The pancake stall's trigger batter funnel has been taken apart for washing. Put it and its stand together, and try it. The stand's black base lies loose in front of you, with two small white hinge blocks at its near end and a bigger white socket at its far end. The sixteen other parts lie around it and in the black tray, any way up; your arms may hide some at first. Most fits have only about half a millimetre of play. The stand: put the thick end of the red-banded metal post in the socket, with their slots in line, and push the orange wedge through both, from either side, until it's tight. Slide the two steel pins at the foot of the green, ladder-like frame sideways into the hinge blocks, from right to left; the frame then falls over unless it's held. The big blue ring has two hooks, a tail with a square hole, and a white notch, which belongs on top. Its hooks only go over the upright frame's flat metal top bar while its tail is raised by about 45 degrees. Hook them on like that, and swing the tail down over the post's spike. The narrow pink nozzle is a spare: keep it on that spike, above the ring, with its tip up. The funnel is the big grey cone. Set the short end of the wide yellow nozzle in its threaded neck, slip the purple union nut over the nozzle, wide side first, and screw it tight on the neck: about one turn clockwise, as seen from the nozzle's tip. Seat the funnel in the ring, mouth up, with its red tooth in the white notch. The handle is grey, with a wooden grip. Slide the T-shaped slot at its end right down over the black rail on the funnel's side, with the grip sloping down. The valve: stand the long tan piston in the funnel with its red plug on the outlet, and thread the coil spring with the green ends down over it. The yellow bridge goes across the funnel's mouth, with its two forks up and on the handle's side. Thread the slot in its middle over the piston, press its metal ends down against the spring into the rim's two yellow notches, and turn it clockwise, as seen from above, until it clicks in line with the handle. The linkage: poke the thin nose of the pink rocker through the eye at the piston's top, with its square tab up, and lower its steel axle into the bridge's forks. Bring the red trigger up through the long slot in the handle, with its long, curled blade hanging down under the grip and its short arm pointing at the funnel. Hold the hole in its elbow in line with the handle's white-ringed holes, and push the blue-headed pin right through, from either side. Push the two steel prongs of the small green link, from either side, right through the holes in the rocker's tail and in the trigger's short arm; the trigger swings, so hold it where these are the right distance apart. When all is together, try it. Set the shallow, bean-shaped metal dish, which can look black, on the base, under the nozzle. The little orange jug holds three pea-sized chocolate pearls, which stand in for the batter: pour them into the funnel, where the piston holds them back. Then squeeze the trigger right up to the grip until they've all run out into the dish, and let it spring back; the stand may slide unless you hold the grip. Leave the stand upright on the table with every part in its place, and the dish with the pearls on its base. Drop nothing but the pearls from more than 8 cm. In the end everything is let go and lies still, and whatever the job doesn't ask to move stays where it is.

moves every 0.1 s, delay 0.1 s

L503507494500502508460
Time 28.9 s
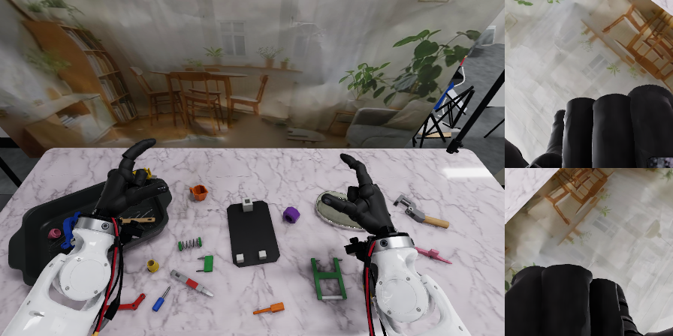C548 R544620342411498546454504411095e579616210 L451615349593497538462487592093e415617218

L505514488500504516460
L506517485499505518463
L507517484499505518480
L508517484500505518492
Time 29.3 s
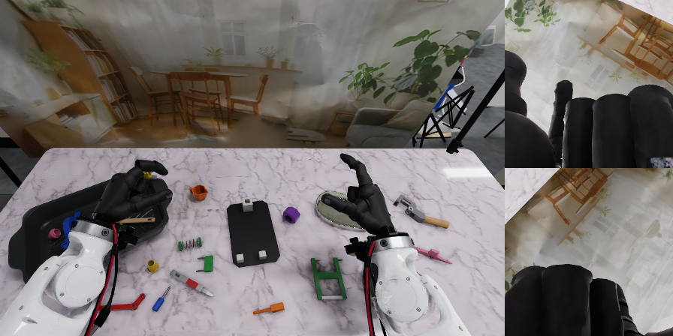C548 R544620342411498546454504411095e579616210 L453621344593520532472479594030e410615216

L508517484500505518500
L508517484499505518500
L508517484499505518500
L508516484499505519500
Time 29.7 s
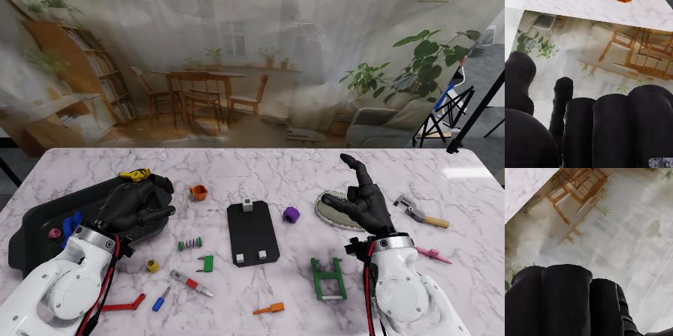C548 R544620342411498546454504411095e579616210 L455628338586544526485473595030e404611214

L508516484499505518500
L508516484500505518500
L508517484500505518500
L508517484499505518500
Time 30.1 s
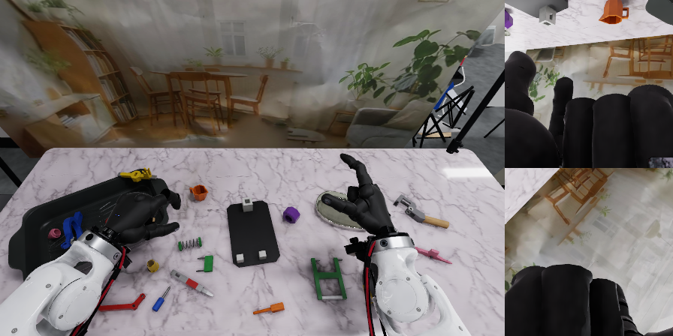C548 R544620342411498546454504411095e579616210 L458635332572566521499471596030e399607212

L509516484499505518500
L509516484500506518500
L509516484500506518500
L508517484499505518500
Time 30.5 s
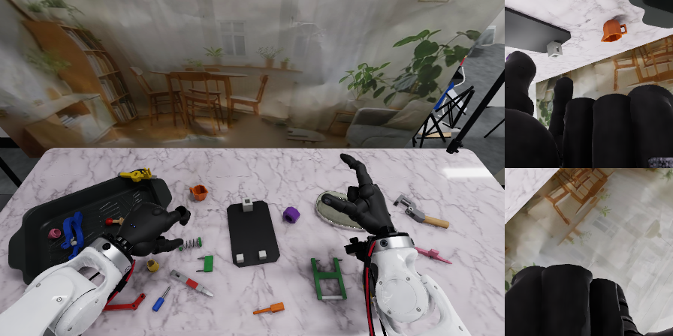C548 R544620342411498546454504411095e579616210 L460643326553584516513474596030e396604213

L509516484499505518500
L509515484500505518500
L510515484500505518500
L510515484499505517500
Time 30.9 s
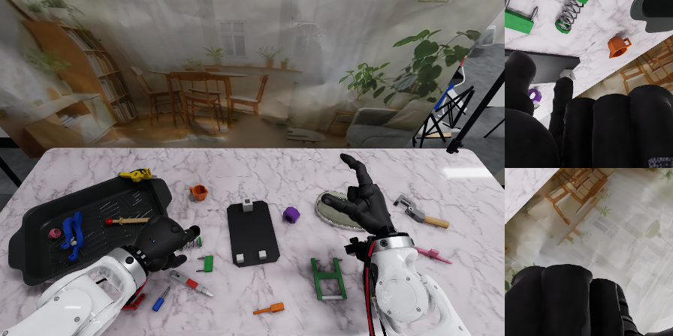C548 R544620342411498546454504411095e579616210 L463650319529595512526480595030e394603214

L510514485499505517500
L509515485500506518500
L510515485500506518500
L508509490499503509500
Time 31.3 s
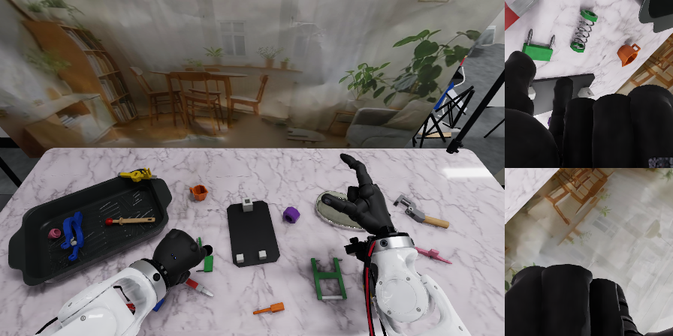C548 R544620342411498546454504411095e579616210 L465657313502599511537489592030e395604216

L508507491500503507500
L505509491500503511500
L508510490499503511500
L506505495500502506500
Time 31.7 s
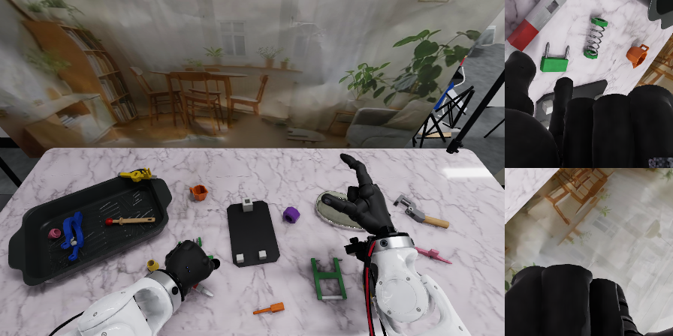C548 R544620342411498546454504411095e579616210 L467660310489599510541495591030e396606218

L504504496500502504500
L502505496500502506500
L503506495500501506500
L503506495500501505500
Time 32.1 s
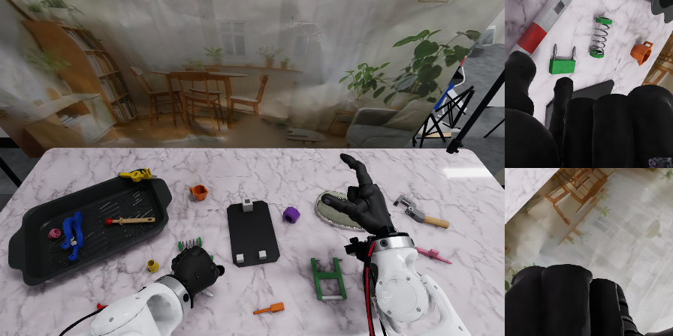C548 R544620342411498546454504411095e579616210 L468662308482598511543498590030e398608219

L503507494499502506500
L503506495499502506500
L502503497500501503500
hold
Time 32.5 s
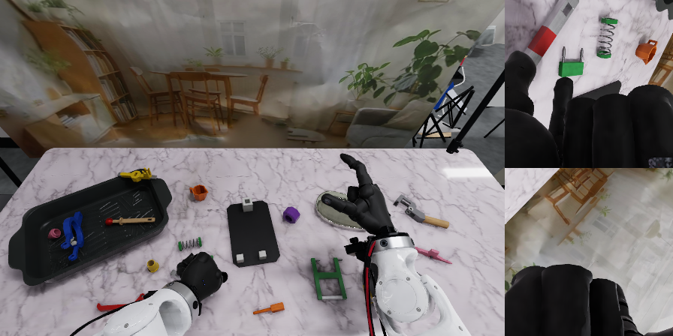C548 R544620342411498546454504411095e579616210 L469663306476596511545501589030e400609219

hold
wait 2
L496510503
L492519506500501499500
L493515505
